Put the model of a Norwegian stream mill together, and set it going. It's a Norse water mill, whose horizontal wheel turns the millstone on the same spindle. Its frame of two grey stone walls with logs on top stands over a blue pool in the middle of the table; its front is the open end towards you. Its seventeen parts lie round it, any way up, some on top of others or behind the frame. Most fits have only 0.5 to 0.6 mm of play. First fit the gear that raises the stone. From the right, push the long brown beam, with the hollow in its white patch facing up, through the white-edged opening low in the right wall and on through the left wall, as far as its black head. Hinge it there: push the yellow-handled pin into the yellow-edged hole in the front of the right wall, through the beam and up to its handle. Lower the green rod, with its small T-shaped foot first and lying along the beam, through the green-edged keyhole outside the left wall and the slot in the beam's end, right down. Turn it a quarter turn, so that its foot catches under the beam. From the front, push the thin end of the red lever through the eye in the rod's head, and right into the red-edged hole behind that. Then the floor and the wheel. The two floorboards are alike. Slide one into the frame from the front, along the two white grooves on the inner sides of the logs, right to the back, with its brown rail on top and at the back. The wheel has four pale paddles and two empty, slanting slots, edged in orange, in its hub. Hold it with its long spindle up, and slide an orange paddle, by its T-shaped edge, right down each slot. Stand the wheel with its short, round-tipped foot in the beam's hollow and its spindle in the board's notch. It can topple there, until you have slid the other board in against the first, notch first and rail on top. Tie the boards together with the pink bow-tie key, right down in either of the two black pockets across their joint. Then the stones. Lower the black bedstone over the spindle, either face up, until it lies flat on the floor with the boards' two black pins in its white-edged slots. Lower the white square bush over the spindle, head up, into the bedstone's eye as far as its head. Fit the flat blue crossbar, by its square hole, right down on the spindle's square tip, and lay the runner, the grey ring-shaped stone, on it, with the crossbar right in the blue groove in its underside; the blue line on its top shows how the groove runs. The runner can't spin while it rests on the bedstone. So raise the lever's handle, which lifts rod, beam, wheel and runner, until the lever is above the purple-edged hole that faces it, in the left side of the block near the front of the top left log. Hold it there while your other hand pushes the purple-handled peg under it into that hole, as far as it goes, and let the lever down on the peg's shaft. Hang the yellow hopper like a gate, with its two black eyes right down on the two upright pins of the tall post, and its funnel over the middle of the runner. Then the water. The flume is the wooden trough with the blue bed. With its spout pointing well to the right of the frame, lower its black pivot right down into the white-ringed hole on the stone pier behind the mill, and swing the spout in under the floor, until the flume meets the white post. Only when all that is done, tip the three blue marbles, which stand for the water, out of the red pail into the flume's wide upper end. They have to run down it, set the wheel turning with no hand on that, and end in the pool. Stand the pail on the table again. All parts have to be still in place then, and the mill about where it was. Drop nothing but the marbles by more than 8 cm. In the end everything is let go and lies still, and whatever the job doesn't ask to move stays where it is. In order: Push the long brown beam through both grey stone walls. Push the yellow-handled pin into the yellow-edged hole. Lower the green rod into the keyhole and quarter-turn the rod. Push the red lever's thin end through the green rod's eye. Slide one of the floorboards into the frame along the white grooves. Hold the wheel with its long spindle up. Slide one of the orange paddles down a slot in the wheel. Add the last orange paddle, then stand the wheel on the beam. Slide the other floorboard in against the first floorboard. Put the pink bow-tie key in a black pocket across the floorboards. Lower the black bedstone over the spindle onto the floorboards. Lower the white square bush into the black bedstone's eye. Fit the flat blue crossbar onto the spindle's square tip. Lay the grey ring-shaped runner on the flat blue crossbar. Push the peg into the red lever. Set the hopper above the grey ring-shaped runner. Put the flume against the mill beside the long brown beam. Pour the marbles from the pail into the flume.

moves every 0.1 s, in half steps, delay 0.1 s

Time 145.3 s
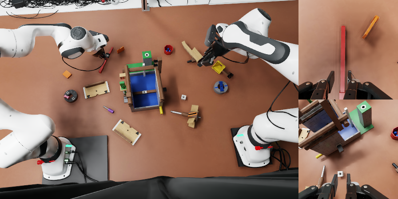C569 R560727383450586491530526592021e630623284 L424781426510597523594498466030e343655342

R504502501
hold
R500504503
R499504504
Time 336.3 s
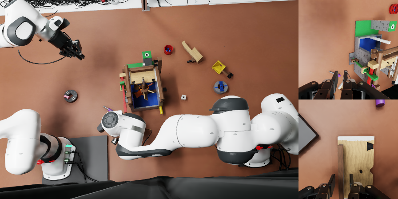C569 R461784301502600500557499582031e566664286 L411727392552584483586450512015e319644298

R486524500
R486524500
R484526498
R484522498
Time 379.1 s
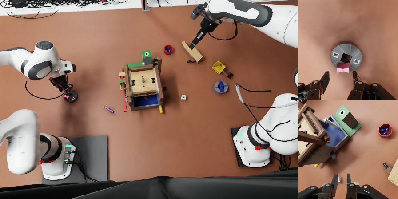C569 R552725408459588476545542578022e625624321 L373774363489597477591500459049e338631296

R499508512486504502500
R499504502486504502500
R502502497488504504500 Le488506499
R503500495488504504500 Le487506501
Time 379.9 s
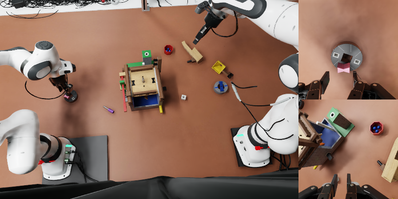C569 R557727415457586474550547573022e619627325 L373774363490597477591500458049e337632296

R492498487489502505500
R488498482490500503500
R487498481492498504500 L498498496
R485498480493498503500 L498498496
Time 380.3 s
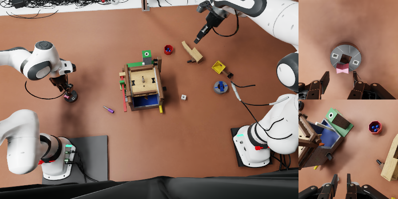C569 R558727416457586473550548572022e618627326 L374774363490597478591500459049e336632296

R485496480493498503500 L497498498
R487496484493500503500
R489498488
R493500493
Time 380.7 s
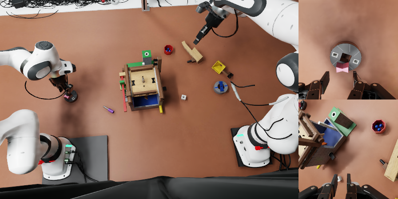C569 R557727414456584470549551571022e618627326 L373774362490597477591500459049e336632296

R497500498
hold
hold
hold
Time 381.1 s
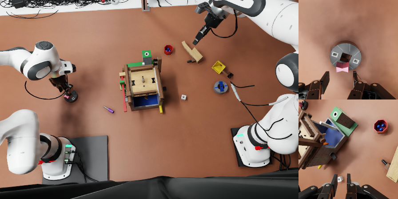C569 R556727414455584470549551571022e618627326 L373774362490597477591500459049e336632296

hold
hold
hold
hold
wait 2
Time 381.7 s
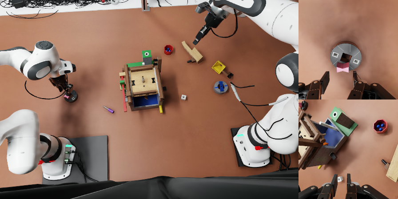C569 R556727414455584470549551570022e618627326 L373774363490597477591500459049e336632296

hold
L500506497
L498512496
L496522495
L496530492
L495534494
L496536495
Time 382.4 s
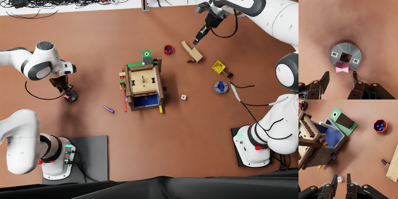C569 R556727414455584470549551570022e618627326 L373775362489596476591499458049e336632298

L496530499
L496530499
L496530499
L497528498
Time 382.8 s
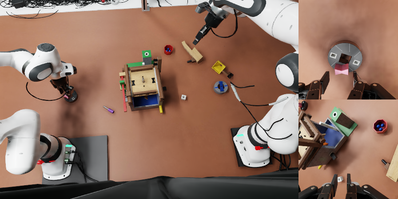C569 R556727414455584470549551570022e618627326 L373778361490596475591499458049e336633300

L497526498
L497526498
L496526499
L494526498
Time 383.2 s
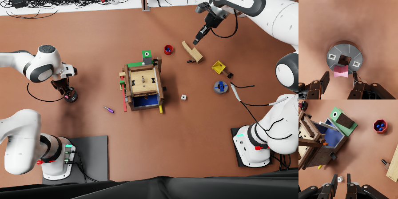C569 R556727414455584470549551570022e618627326 L373781360490596475591499458049e337633302

L496520499
L497516500
L496512502
L496510502
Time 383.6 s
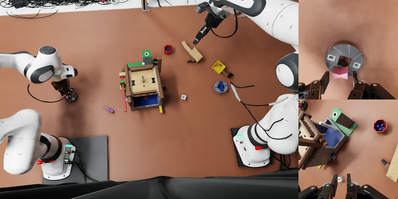C569 R556727414455584470549551570022e618627326 L373782360489596474591499458049e337633303

L496510502
L496510502
L496510502
L496506502
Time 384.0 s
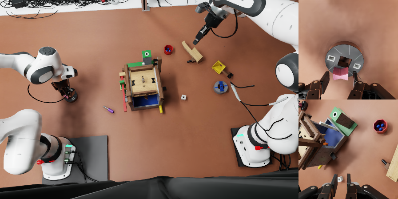C569 R556727414455584470549551570022e618627326 L372783360490596476591499459049e338633303

hold
hold
hold
hold
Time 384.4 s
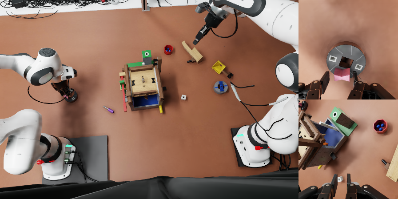C569 R556726414455584470549551570022e618627326 L372784360489597477591501459049e340632303

L504500501
hold
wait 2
L502500501498500499460
L502498501498500499460
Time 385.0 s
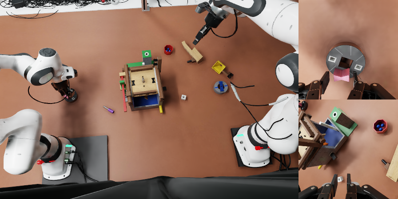C569 R556726414455584470549551570022e618627326 L372784360489597477591501459047e340632303

L502498501498500499460
L502498501498500499465
L502498501498500499470
L502498501498500499470
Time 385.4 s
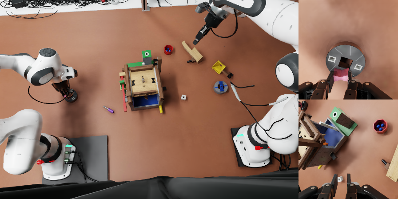C569 R556726414455584470549551570022e618627326 L372784360489597477591501459030e340632303

L502498501498500499470
hold
hold
hold
hold
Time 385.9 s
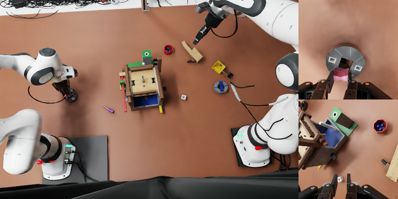C569 R556726414455584470549551570022e618627326 L372784361489597477591500459030e340632304

hold
hold
hold
hold
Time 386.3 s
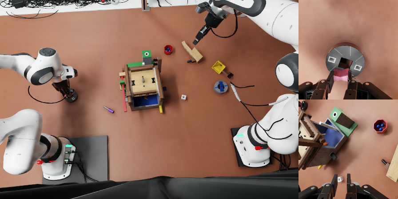C569 R556726414455584470549551570022e618627326 L372784360490597477591500458030e339632304

hold
hold
L500480500
L500462500
L499438502502504501490
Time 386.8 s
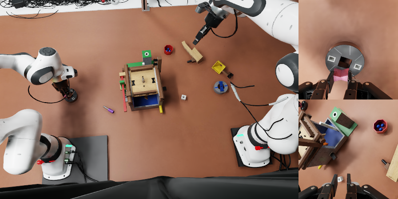C569 R556726414455584470549551570022e618627326 L372782360489596476591500458030e339632302

L499422502503506500490
L516406502502514497490
L536394501503520495490
L569390502505526493490
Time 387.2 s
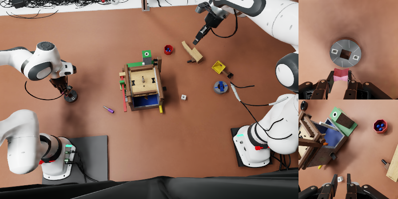C569 R556726414455584470549551570022e618627326 L373771361487596476589501454030e336632295

L594392502505530493490
L611404502503534495490
L620414504504534498490e520490517
L611432502502532501490e539482528
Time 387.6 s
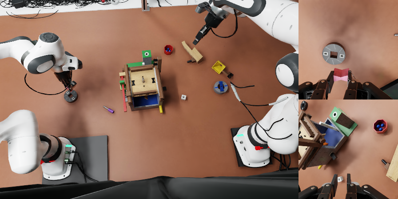C569 R556726414455584470549551570022e618627326 L388755362488597480580498441030e331634290

L597446505502528504490
L583458507501526506490
L550476509501518508490
L549478510501516508490
